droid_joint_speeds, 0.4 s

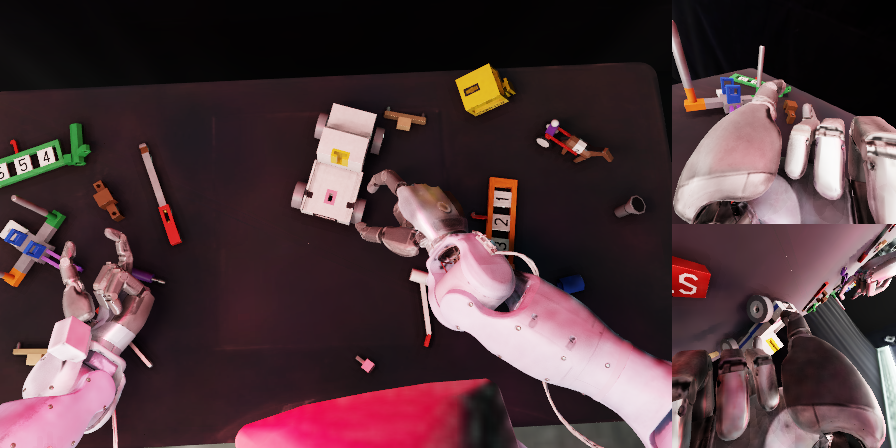R joints 31 -41 32 101 -103 -14 -34, 440 -54 61, 25 59 -77, -91 42 3, 51, tips -57 -59 201, -53 -120 202, -28 -75 101, -8 -76 93, 11 -84 84. L joints 42 -71 2 93 107 29 -15, 432 365 97, 93 21 30, 33 -85 -42, 43, tips -51 69 197, -50 124 197, -28 79 96, -7 80 91, 12 87 82. Camera 240 24 946, 20 -2 -98, -11 -99 0

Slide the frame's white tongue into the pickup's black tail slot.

[-0.02, 0.01, 0.02, 0.00, -0.01, 0.01, 0.00, 0.44, 0.000, 0.000, 0.000, 0.000, 0.000, 0.000, 0.000, 0.000, 0.000, 0.000, 0.000, 0.000, 0.000, 0.000, 0.000, -0.11, -0.03, 0.15, 0.14, 0.68, 0.07, -0.13, 0.57, 0.000, 0.000, 0.000, 0.000, 0.000, 0.000, 0.000, 0.000, 0.000, 0.000, 0.000, 0.000, 0.000, 0.000, 0.000]
